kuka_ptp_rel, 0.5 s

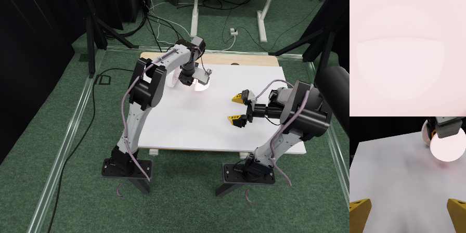R joints -22 99 45 -52 -68 -104, 261 -188 85, 25 90 -35, 96 -29 -5, 94. L joints -31 131 112 -58 -1 78, 432 1 62, 20 -10 -97, -93 30 -22, 22. Camera -190 47 824, 48 2 -88, 4 -100 0

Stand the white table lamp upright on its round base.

R: PTP_REL {A1 0.01, A2 0.23, A3 0.33, A4 -0.54, A5 0.06, A6 -0.53}
R: GRIP(94.0)
L: PTP_REL {A1 0.94, A2 -7.20, A3 -9.21, A4 9.17, A5 17.73, A6 -7.97}
L: GRIP(0.0)
